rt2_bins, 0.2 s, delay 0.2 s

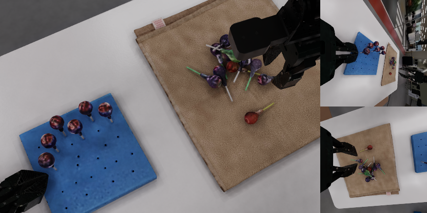R 465 -322 86, 13 -2 -99, 97 -18 13, 32. L 491 147 27, 29 -73 -62, -94 -34 -3, 0. Camera 236 38 745, 36 -19 -91, -46 -89 0

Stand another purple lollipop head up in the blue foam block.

0 133 127 108 125 110 128 169 128 128 128 128 128 128 255
